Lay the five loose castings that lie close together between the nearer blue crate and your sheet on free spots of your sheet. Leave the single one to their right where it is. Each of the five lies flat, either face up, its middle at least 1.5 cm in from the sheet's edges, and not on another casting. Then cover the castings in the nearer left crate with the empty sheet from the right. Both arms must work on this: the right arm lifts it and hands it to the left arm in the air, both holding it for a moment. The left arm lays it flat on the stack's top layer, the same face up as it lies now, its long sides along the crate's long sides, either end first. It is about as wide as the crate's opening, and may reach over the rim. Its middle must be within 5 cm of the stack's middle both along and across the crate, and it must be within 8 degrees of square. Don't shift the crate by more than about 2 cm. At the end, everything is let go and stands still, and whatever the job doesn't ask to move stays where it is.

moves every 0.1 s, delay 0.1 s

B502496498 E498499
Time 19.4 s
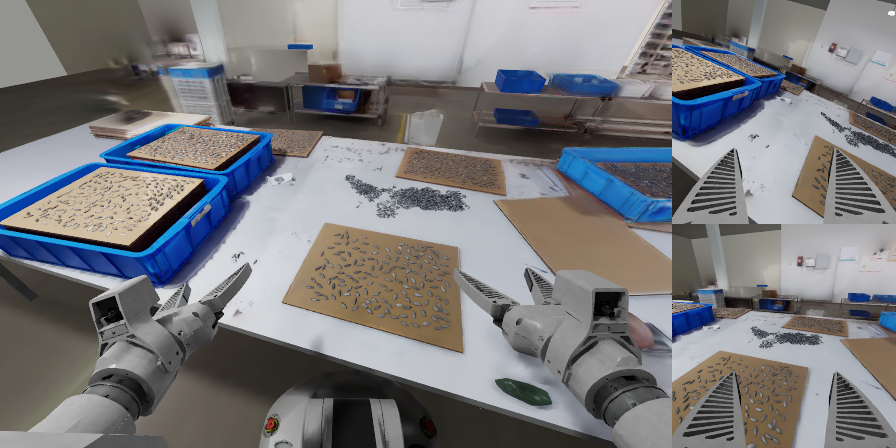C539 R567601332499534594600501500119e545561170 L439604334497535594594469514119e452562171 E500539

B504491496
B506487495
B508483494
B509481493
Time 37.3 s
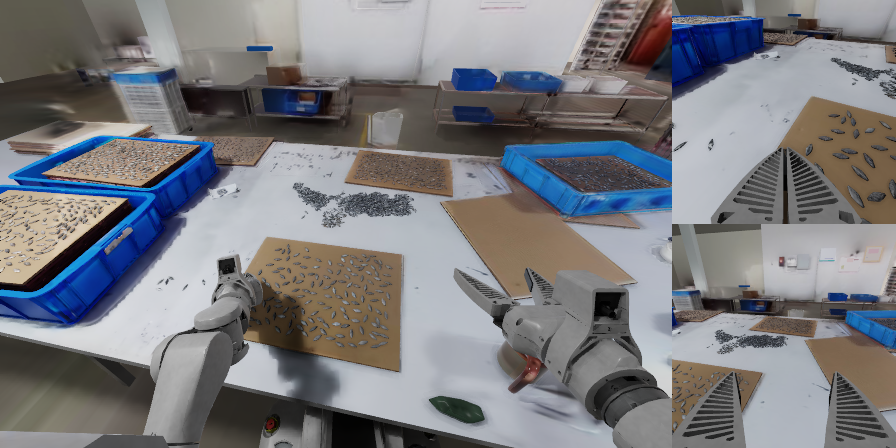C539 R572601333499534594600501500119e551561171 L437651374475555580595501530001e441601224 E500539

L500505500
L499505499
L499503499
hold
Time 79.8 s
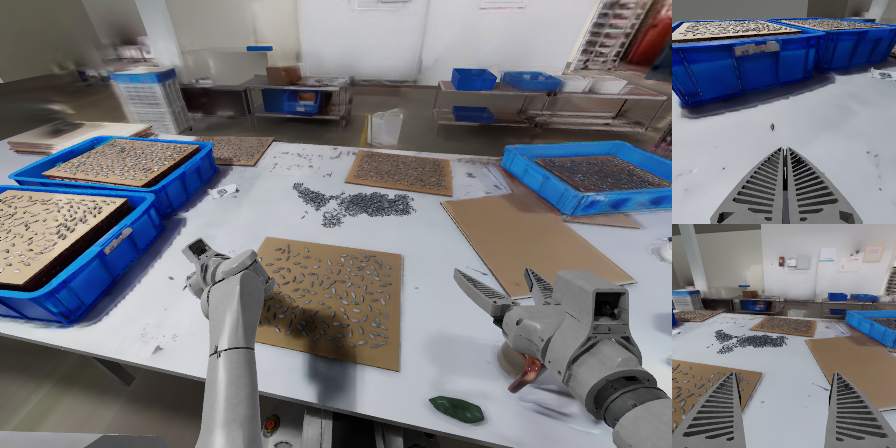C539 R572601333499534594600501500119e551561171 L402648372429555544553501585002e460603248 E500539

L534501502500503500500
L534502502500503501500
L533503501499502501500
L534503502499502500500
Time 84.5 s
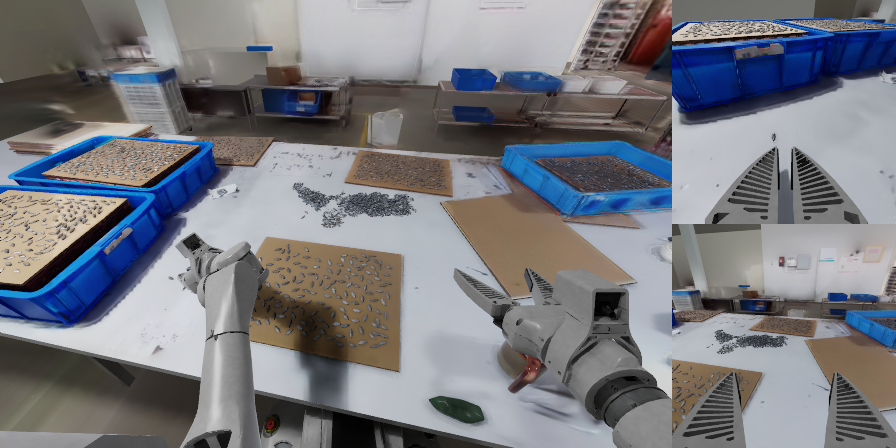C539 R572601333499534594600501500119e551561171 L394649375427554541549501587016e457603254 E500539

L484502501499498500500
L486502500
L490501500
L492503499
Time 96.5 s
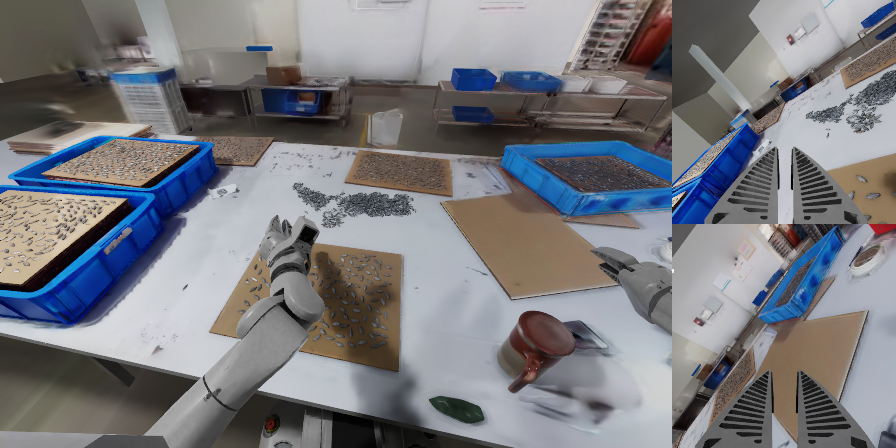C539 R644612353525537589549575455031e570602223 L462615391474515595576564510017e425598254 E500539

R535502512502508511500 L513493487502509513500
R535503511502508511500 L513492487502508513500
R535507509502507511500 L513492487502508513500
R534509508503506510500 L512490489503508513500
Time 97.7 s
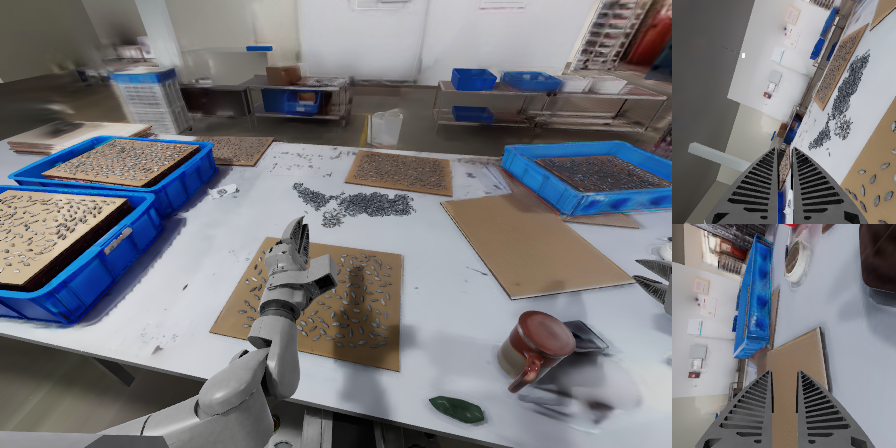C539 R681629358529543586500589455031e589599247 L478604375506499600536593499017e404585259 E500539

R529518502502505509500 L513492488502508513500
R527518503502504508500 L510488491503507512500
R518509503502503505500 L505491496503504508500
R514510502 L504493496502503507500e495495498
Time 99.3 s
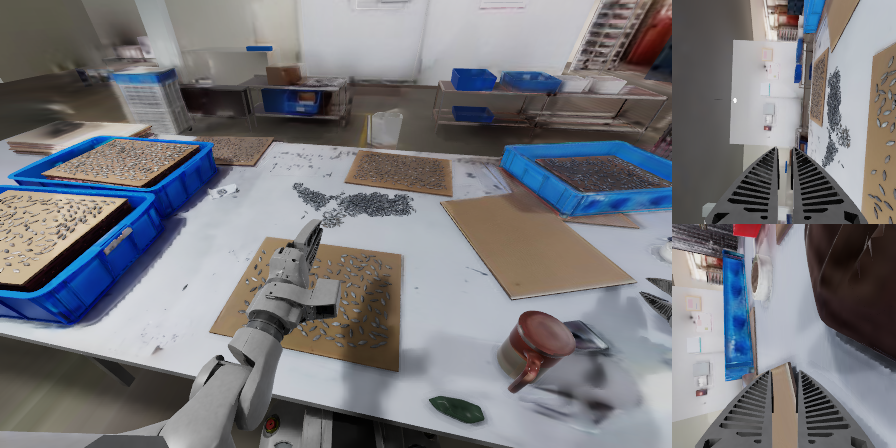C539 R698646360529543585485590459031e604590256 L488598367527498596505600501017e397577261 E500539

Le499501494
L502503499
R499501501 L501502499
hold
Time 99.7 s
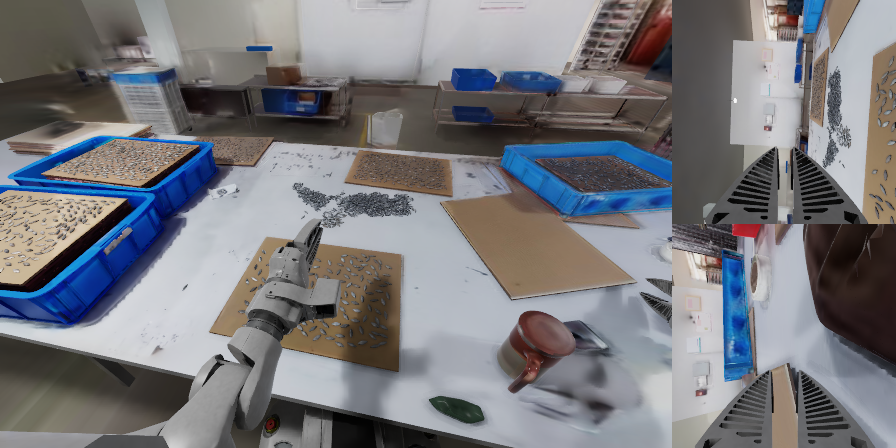C539 R699647360529543585485590459031e605590256 L488598367526498596505600501017e397578259 E500539

hold
hold
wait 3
R498503506500503501500
R497506511500506501500
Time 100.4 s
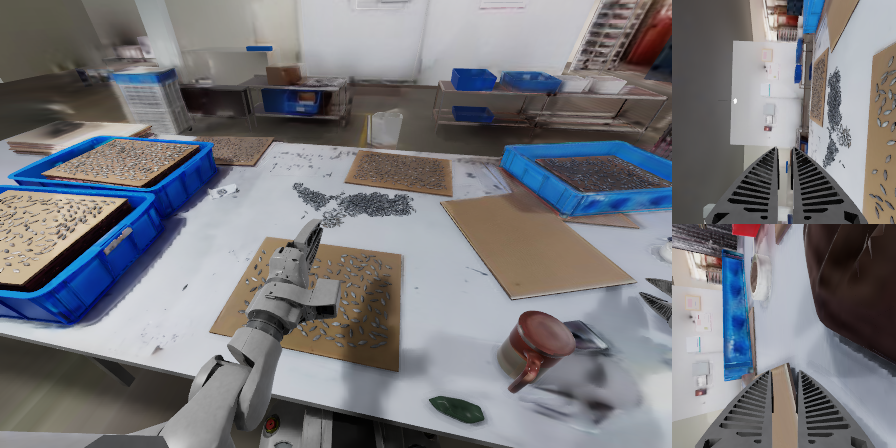C539 R698647360529544585485590459031e604590256 L488598366527498596505600501017e397578259 E500539

R496507513500508500500
R497507513500508500500
R498507511501505500500
R500506510
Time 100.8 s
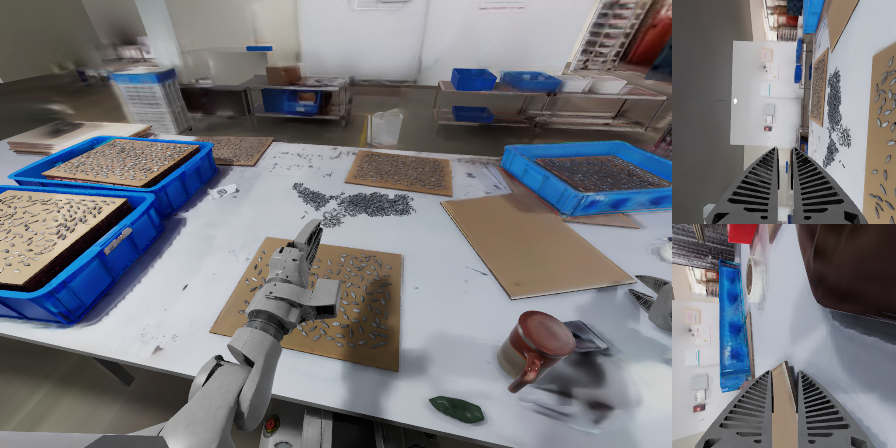C539 R697650365537544582481590461031e597594259 L488598366527498596505600501017e397578259 E500539

R501504509
R502501510
R500501511
R499501511
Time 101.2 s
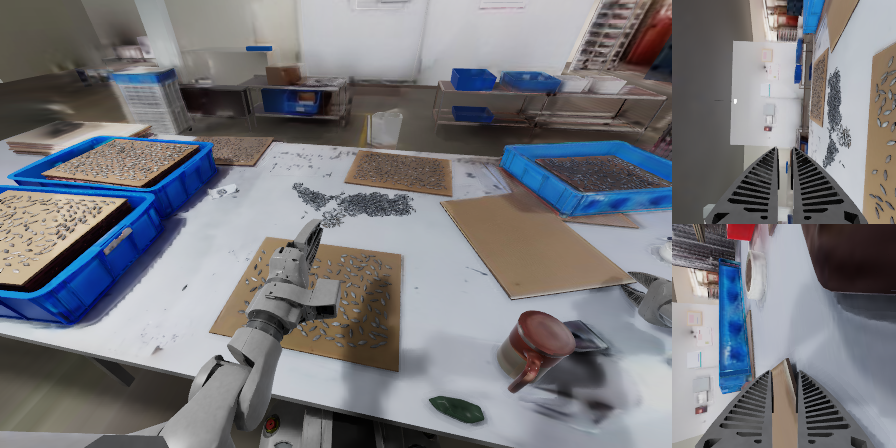C539 R697651369538543582481590461031e596593262 L488598366527498596505600501017e397578259 E500539

R497495509503501499500
R495489507507501497500
R491482505511499495500
R489481502514498494500
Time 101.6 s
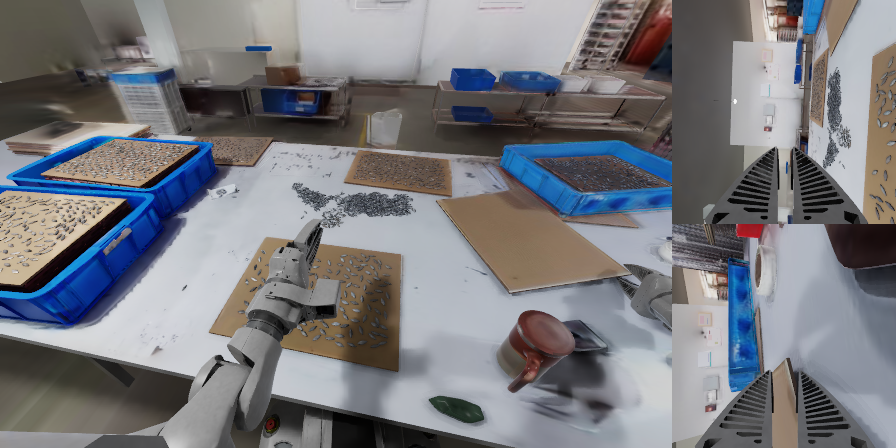C539 R695647374539535585484594468031e594594263 L488598366527498596505600501017e397578259 E500539

R487480502515497494500
R486484503514497494500
R484488506510496496500
R485493507506496498500
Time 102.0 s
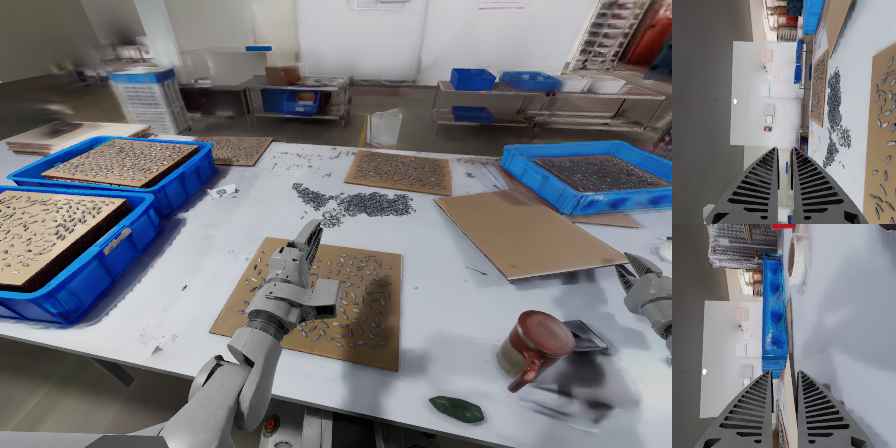C539 R690638376537513592494599488031e593595261 L488598366527498596505600501017e397578259 E500539

R489495507504496499500
R491498506502497499500
R492498507500498500500
R492499506500498500500
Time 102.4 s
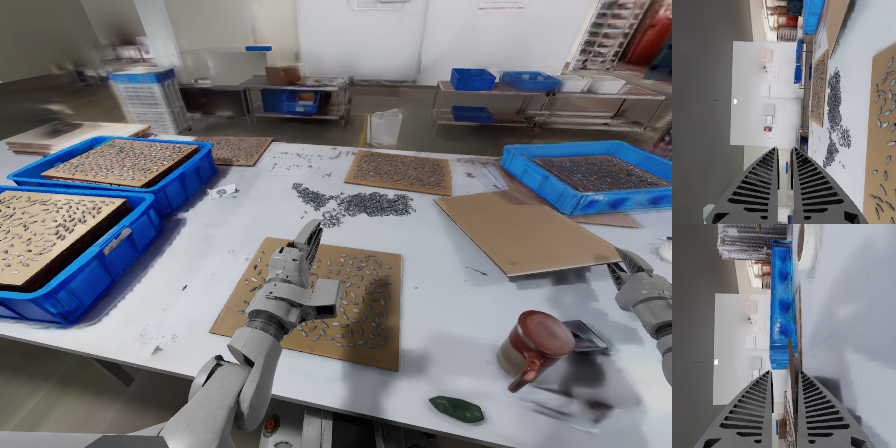C539 R685636379533508594496600493031e594595261 L488598366527498596505600501017e397578259 E500539

R493498506
R495499504500499500500
R496499504
R495499504500498500500
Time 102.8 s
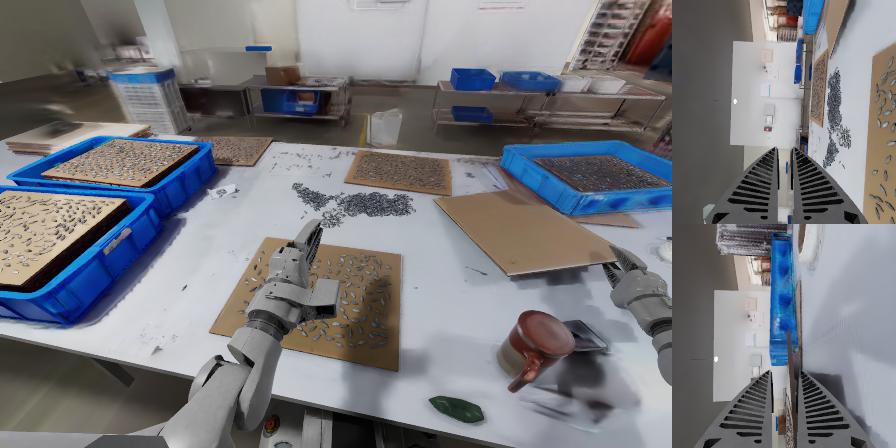C539 R683636381531508595496600492031e594595262 L488598366527498596505600501017e397578259 E500539

R495500504
R496500503
R497500503500499500500
R499500502
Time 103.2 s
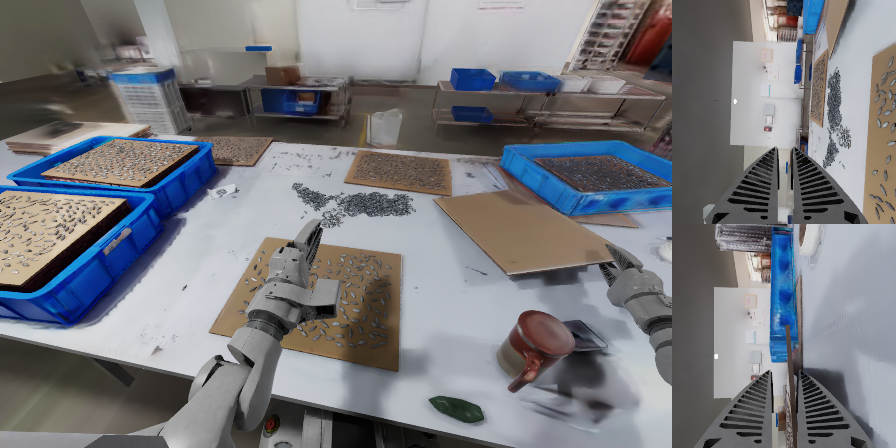C539 R681636382529508595496600493031e594595262 L488598366527498596505600501017e397578259 E500539

hold
hold
hold
hold
R500500500500500500469 L500500501500501500540
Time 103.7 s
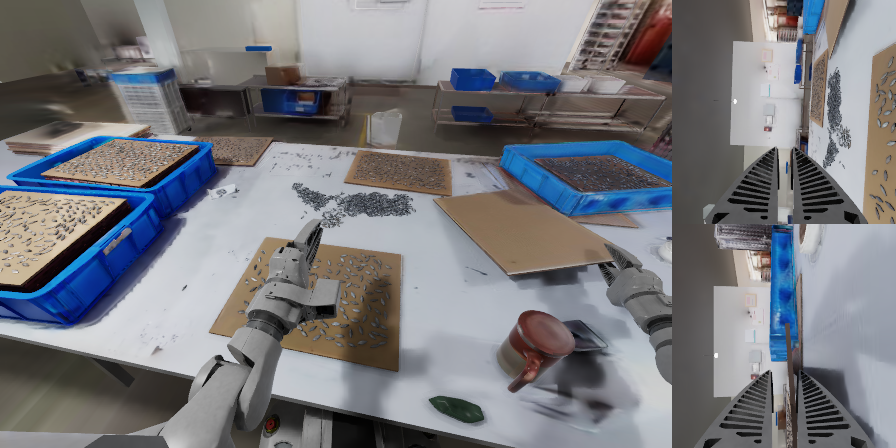C539 R681636382529508595496600492031e594594262 L488598366527498596505600501017e397578259 E500539

R500500500500500500469 L500500501500501500540
R500500500500500500488 L500501500500500500522
R500500500500500500493
R500500500500500500494
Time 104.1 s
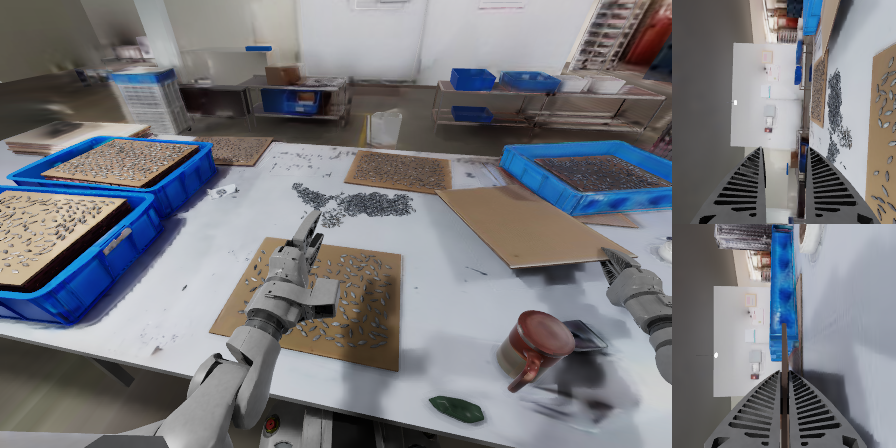C539 R681636382529508595496600492007e594594262 L488598367528497596505600501055e396577259 E500539

R500500500500500500494
hold
R498492499502500500494
R495485499504500499494
R492476498506500499494
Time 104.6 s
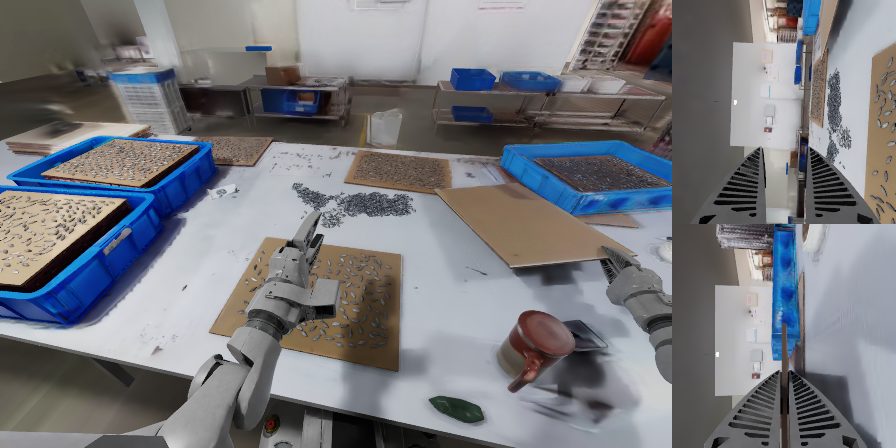C539 R680634383528507596497600494007e593595262 L488598367527498596505600501055e396577259 E500539

R490470498508499498494
R484470500506497499494
R481471502503496500494 Le501503493
R479472503502494500494 Le501503492
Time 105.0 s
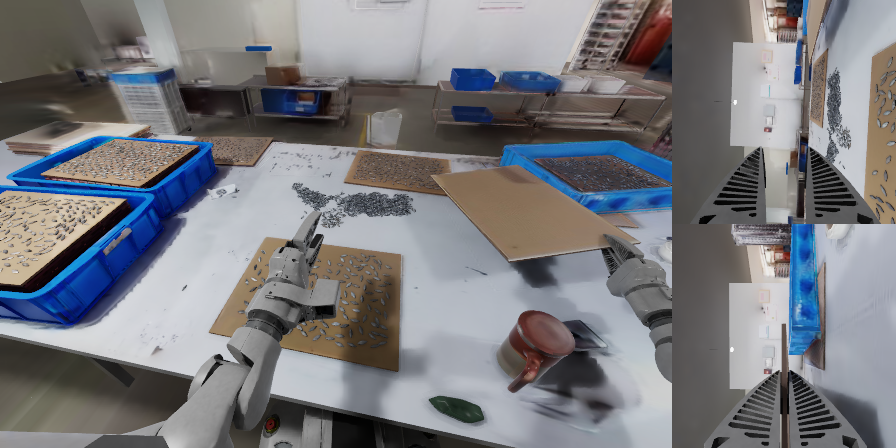C539 R674623383525499597499600502007e590597259 L488597367527497596505600502055e396577259 E500539

R478473504501494500494 L503505498
R478473505501494500494 L502504499
R477472505501494500494 L501502500
R478473504501494500494
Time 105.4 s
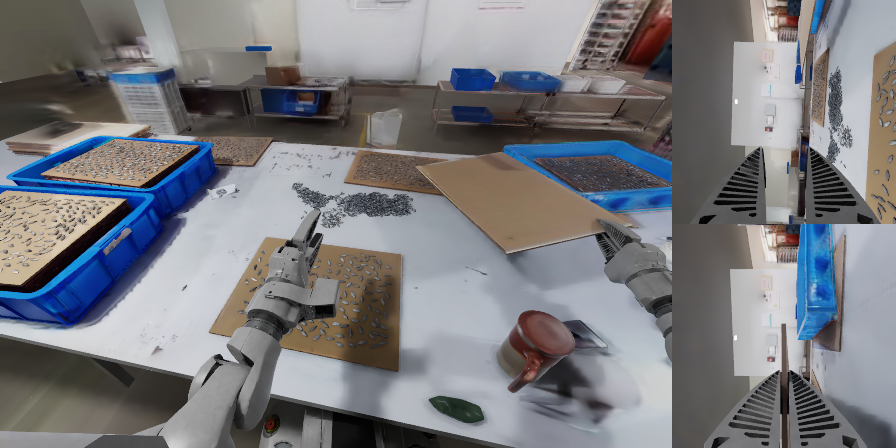C539 R665612386516497599499600503007e588598257 L488598367527497596505600502055e397578257 E500539

R478472505501493500494
R476474506501494500494 L501501500
R475475506501495500494 L501501500e501502494
R470482508501496500494 L501502499e501503493
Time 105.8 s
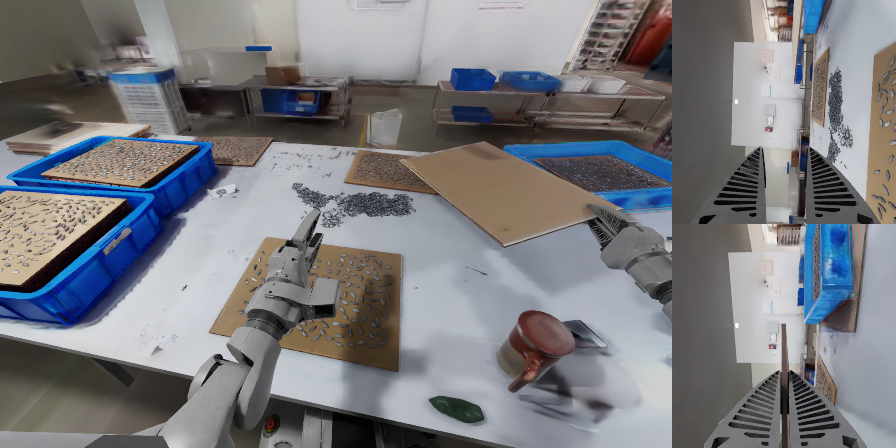C539 R655602388507497600499600503007e586599256 L488597367527497596505600502055e397578257 E500539

R467488510501497500494 L503505498
R466494511501498501494 L502503499
R468496510500499501494
R467498510500499500494
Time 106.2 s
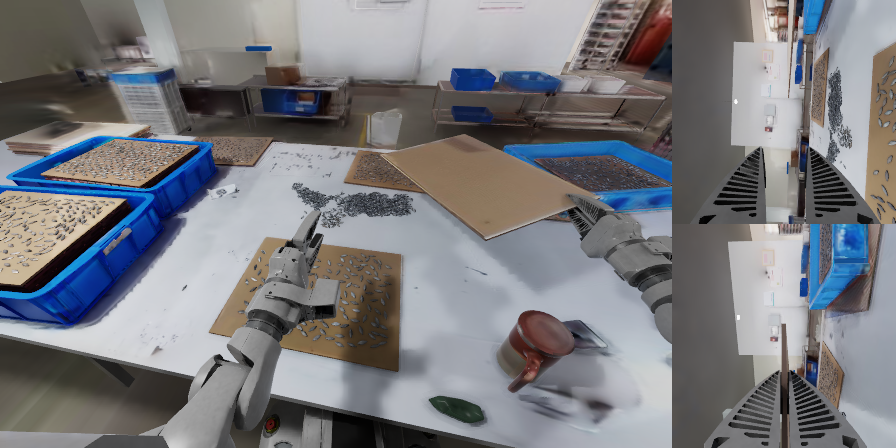C539 R641598392503496600499600504007e580601256 L488598367527497596505600502055e397579256 E500539

R467499510
R468501510500499501494
R468500510
R468500510500499500494
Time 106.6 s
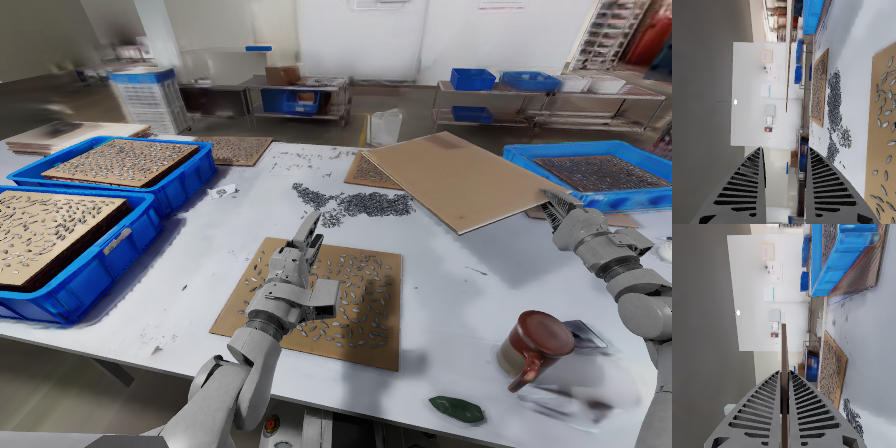C539 R627597397500496600499600504007e571602256 L488598366527497596505600501055e397579256 E500539

R468500510
R469500510500499500494 Le501502495
R468499510 Le501502494
R469500510499499501494 L500503499
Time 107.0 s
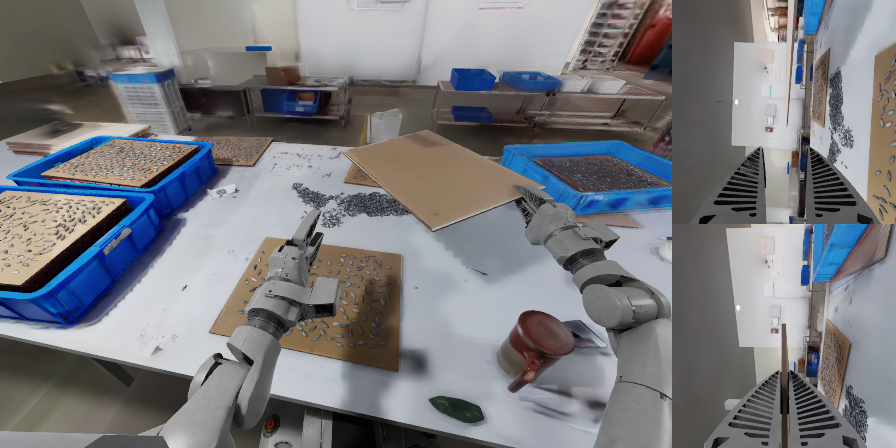C539 R613596401498496600499600504007e563602256 L488597367527497596505600502055e397579255 E500539

R469500510e485500495 L500502500
R469499510500499500493e487500494
R470501509
R470500509
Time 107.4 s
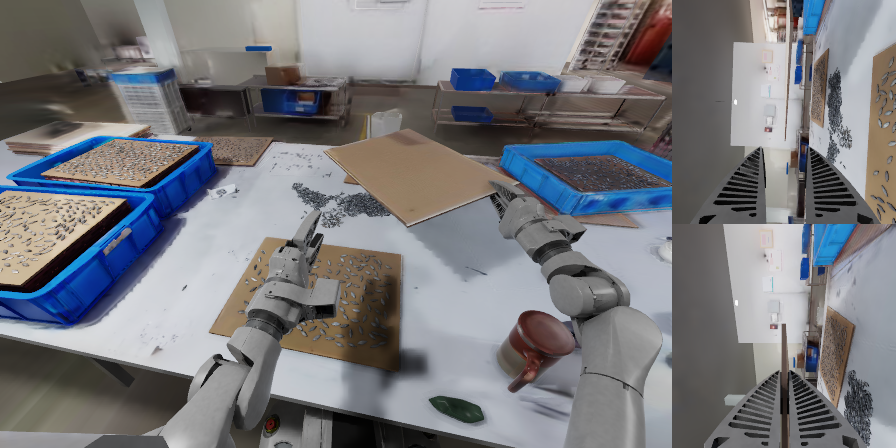C539 R599596406496496600499600504007e556602255 L488598367527497596505600501055e397579254 E500539

R469498510500499501494
R469498510e494500494
R469499511500499500494e496501492
R473501509
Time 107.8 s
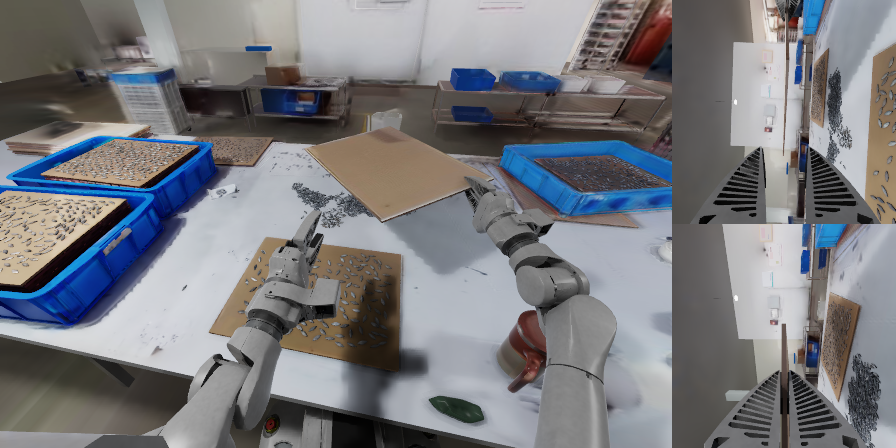C539 R584595410493496600498600504007e551601254 L488598367527497596505600501055e397579254 E500539

R472500510500500500494
R469498510
R469497511501499500494e498500497
R469497511e502501497
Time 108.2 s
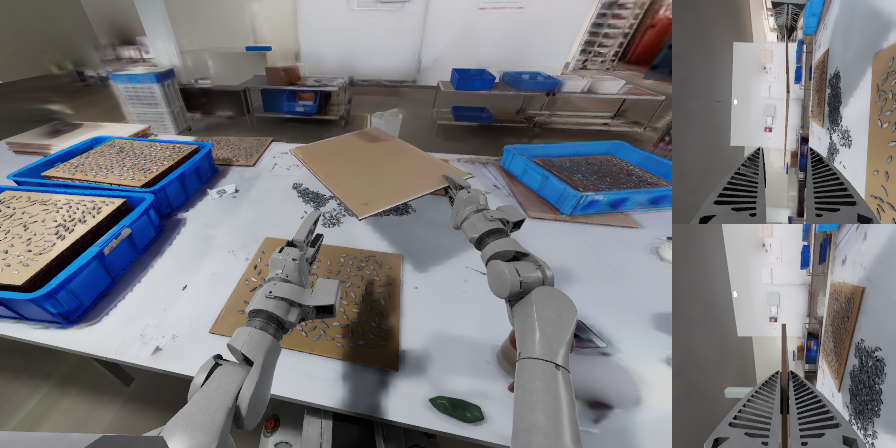C539 R571595414491496600498600504007e546601253 L488598367527497596505600501055e397579254 E500539

R475502510499499500494
R486502506
R487500506
R484500507e503501499
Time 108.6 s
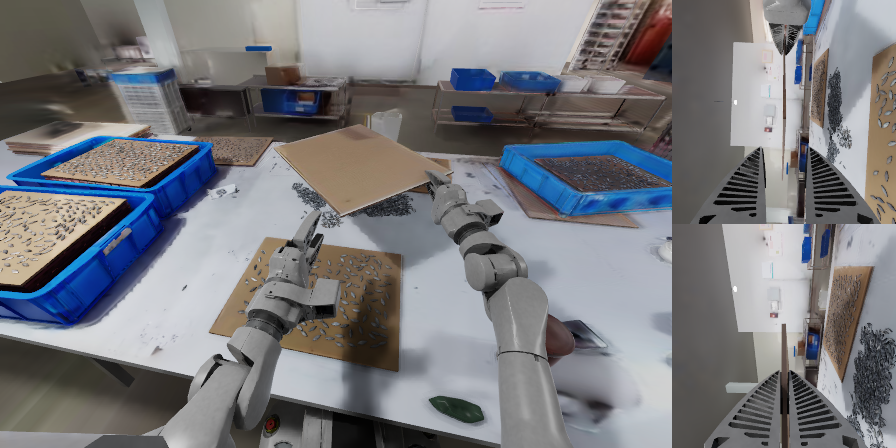C539 R561595418489496599499600504007e546601253 L488598367527497596505600501055e397579254 E500539

R484500507e506502499
R493502505
R493501504500500501494
R493500504 Le501502495
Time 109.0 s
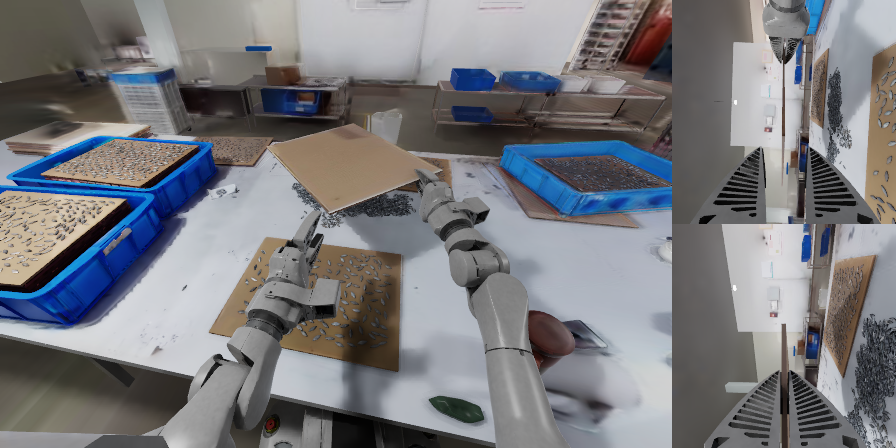C539 R554595420489496599498600504007e546601253 L488598367527497596505600501055e397579254 E500539

R494500504 Le501502495
R496500503e508502500 L500503498
R497499503e510503499 L500502499
R500501502
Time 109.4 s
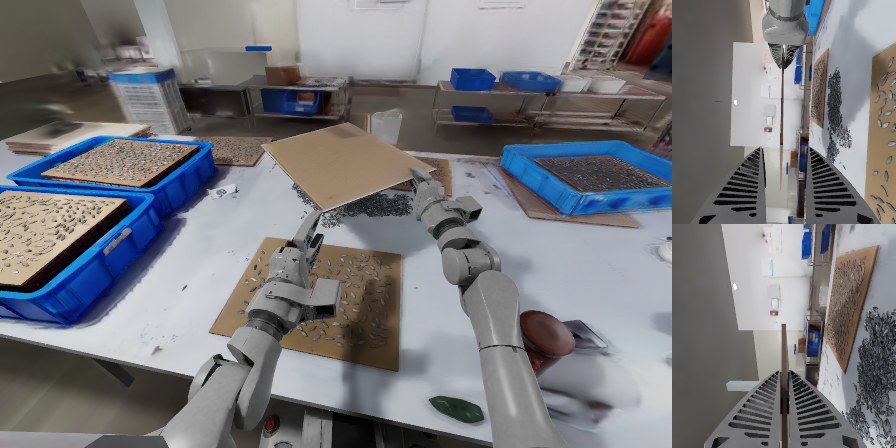C539 R551594421488496599498600504007e547601253 L488598366527498596505600501055e397580253 E500539

R498501502
R497500502
R499500502
R501501502e504501501
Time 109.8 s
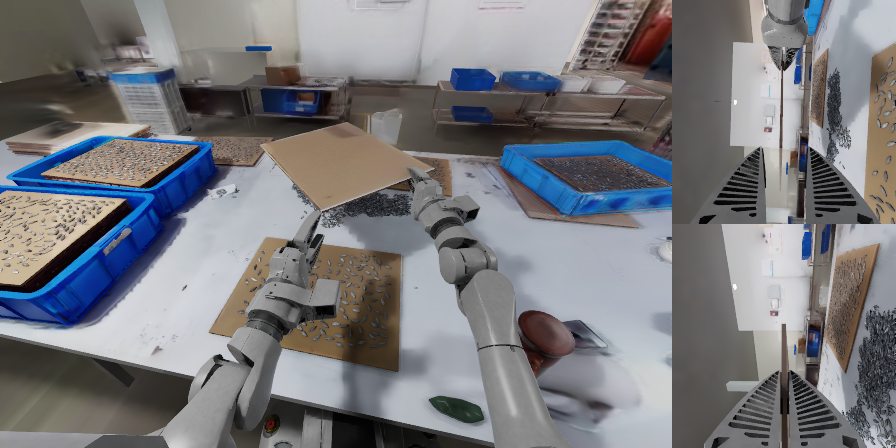C539 R550594421489496599498600504007e548601253 L488598366527498596505600501055e397580253 E500539

R502501501e504501501
R503501501
R503500501
R503500501
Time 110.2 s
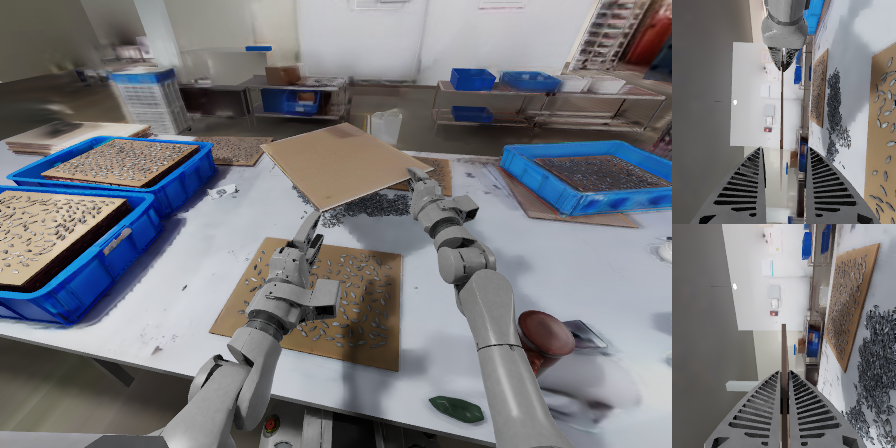C539 R549594421489496599498600504007e548601253 L488598366527498596505600501055e397580253 E500539

R503500501
R503500501
R503500501
R503501501
R502501500
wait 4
L505498508500501500485
L511496516501502500485
L512497524501502500493
L511500525
